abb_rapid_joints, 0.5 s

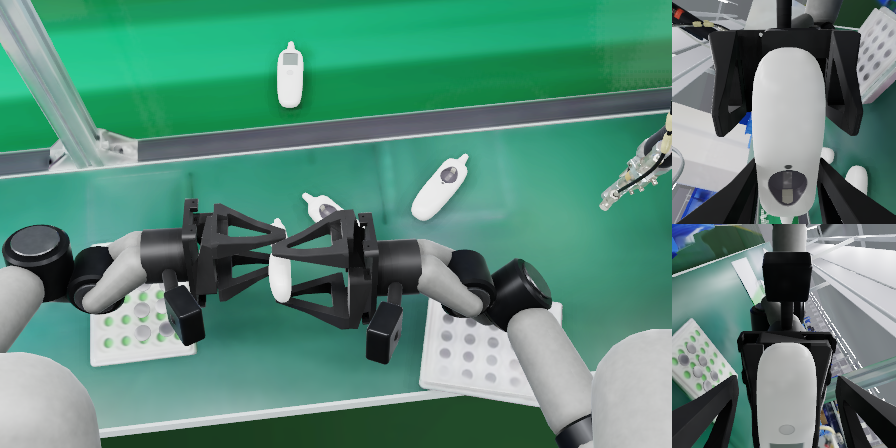R joints 21 25 -10 -113 -27 -69 -46, 303 42 173, 3 100 3, 40 -4 92, 62. L joints -12 48 -34 -93 -45 -70 4, 338 51 157, -1 -100 -5, -40 5 -92, 36. Camera 11 20 860, 45 -4 -89, -10 -100 0
T_ROB_R: MoveAbsJ [20.9,24.7,-9.7,-112.8,-27.0,-68.7,-45.6], vmax, fine, tool0;
T_ROB_R: g_MoveTo 61.9;
T_ROB_L: MoveAbsJ [-11.9,48.4,-34.4,-92.9,-45.4,-69.6,3.9], vmax, fine, tool0;
T_ROB_L: g_MoveTo 36.2;

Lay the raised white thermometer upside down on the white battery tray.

T_ROB_R: MoveAbsJ [20.9,24.5,-9.9,-112.6,-27.3,-68.7,-45.3], vmax, fine, tool0;
T_ROB_R: g_MoveTo 62.3;
T_ROB_L: MoveAbsJ [-12.2,48.3,-34.6,-92.9,-44.8,-70.2,3.3], vmax, fine, tool0;
T_ROB_L: g_MoveTo 24.3;
